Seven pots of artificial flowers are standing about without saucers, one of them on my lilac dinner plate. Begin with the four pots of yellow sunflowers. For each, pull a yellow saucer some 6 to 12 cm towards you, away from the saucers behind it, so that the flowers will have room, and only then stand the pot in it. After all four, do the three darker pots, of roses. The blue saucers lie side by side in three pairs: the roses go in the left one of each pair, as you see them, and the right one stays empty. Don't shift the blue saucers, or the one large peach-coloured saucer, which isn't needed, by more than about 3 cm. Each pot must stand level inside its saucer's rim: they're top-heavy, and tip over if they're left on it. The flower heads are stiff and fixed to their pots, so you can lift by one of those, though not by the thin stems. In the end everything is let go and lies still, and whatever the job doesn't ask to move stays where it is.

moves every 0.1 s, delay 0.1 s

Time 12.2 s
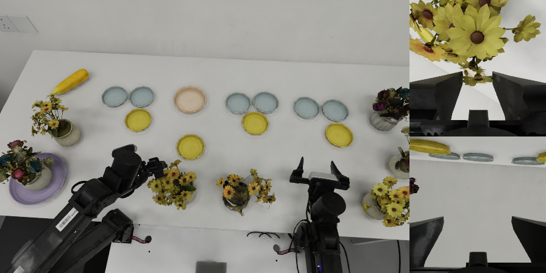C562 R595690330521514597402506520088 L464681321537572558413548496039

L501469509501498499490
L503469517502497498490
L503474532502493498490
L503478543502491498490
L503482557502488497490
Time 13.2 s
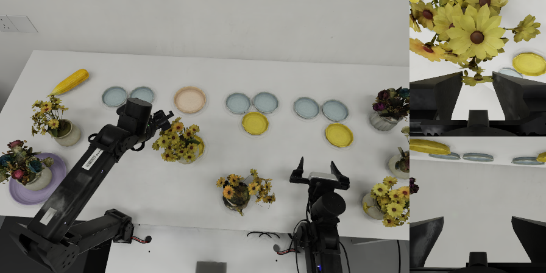C562 R595690330521514597402506520088 L465671356522574564415546475039

L504504519503499497490
L504498510503500498490
L504493505503500497490
L504493504503500497490
L504494504503500498490
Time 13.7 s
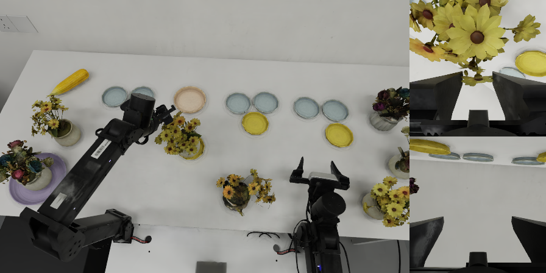C562 R595690330521514597402506520088 L465674359521574564415547474039

L504494504503500498490
L503495503
L501497502
L501498501
hold
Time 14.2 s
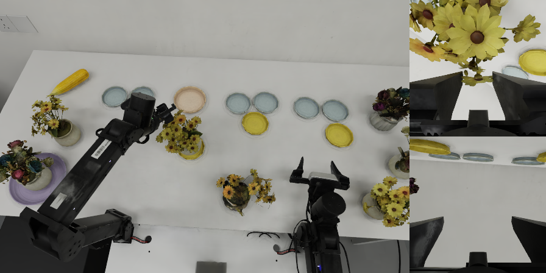C562 R595690330521514597402506520088 L466673360522572566416549475039

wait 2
L502506501
L504512502502500501490
L503516501
L500516501
L498514502
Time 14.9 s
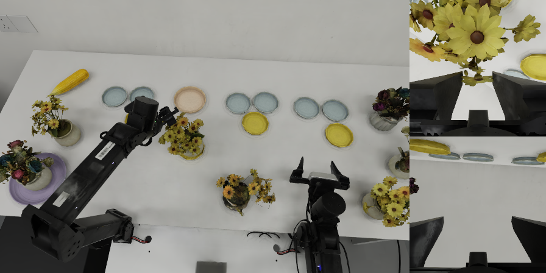C562 R595690330521514597402506520088 L468678360523571567416549477039

L498514502
L498509501
L498504501
L498503500
L498503500
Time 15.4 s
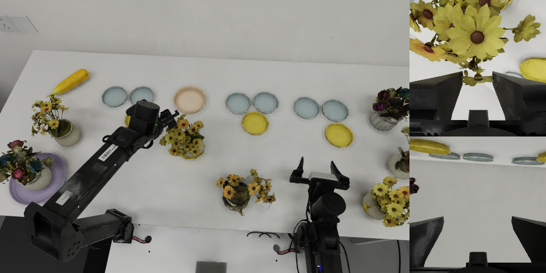C562 R595690330521514597402506520088 L468680361523570568416550477039

L498503500
L498502500
L498502500
L498502499
L498502499
L498502500
L498502500
L498502500
L498502500
L499501500
hold
L499501500
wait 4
L499501499500500500520
L499501499500500500520
L499501499500500500518
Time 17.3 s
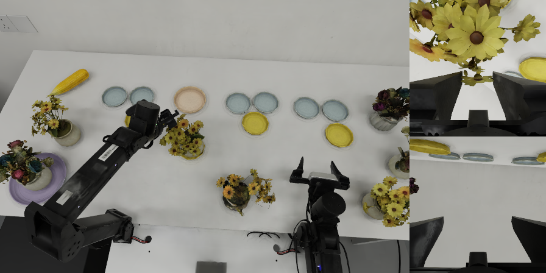C562 R595690330521514597402506520088 L467681361520570568416548475054

L504498499
L504498499
L504499499
L503499499
L499490491
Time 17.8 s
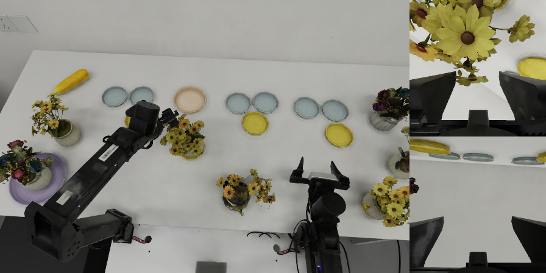C562 R595690330521514597402506520088 L467681361522570568416549476057

L496483483
L493477477
L492476474
L485486483497501502500
L478496493495501504500
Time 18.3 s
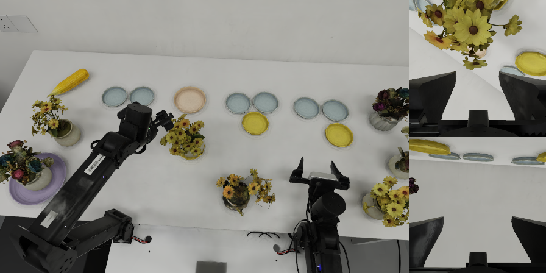C562 R595690330521514597402506520088 L463671352523569568416550477057

L472510505493503507500
L470516513492504508500
L468524522490507511481
L467527528488509512481
L468531531486511513470
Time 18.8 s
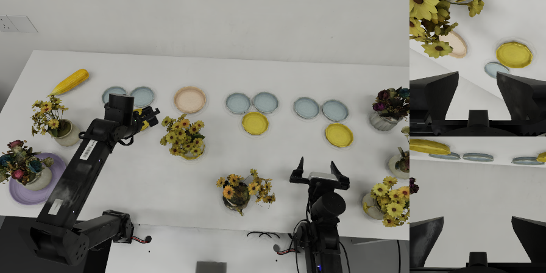C562 R595690330521514597402506520088 L449679361515581557409534476041

L470533531485513514480
L472536530485514513475
L472537530484515513484
L474541528485515512486
L476544524485514511495
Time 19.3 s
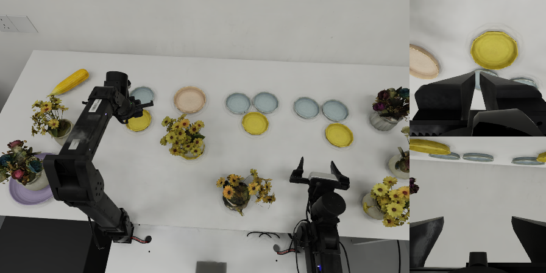C562 R595690330521514597402506520088 L436695378506594535401510490000

L483543515488512508500
L489539508491509506500
L495523503495505504500
L498509502498502502500
L499501501
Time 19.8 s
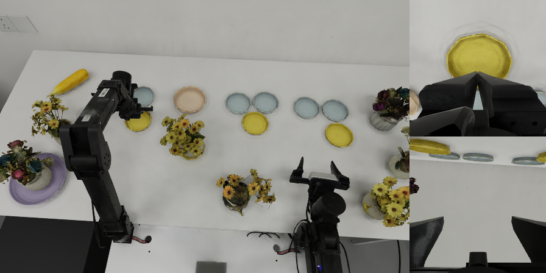C562 R595690330521514597402506520088 L432709382501597523400501502000

L500502500
L501503500
L500503500
L500502499
hold
hold
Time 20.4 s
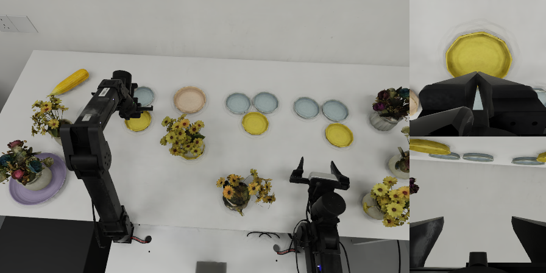C562 R595690330521514597402506520088 L432709382501597522400500502000

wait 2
L500511495
L500522491
L499524490
L499517493
L498508487503500500500
L498502480
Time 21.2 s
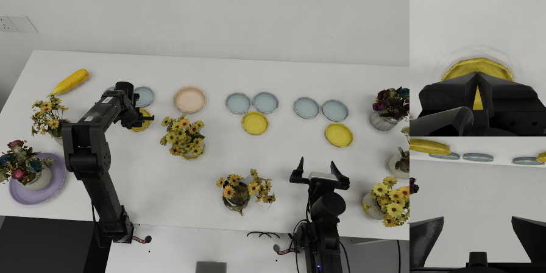C562 R595690330521514597402506520088 L432719376501598522400500502000

L499500471
L499501468
L499501464
L499501462
L499501459
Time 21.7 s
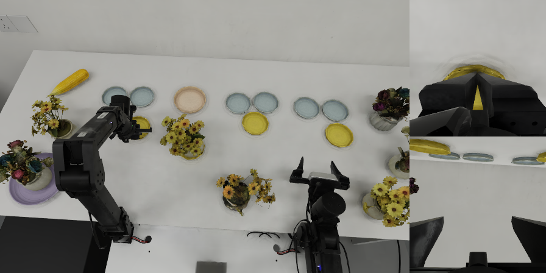C562 R595690330521514597402506520088 L430719361500597523400500501000

L499501458
L500501473
L501501488
L501500497
L501500497
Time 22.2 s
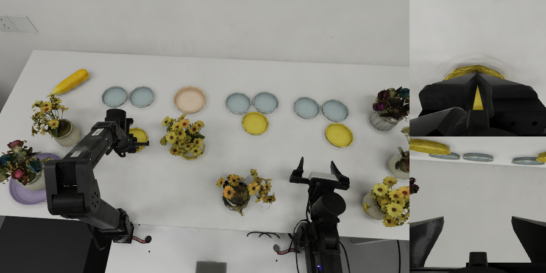C562 R595690330521514597402506520088 L429719351500597523400500502000

L501500497
L501500497
L501500498
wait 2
L501488503
L501476506
L496464508504497500500
L491460506506494500500
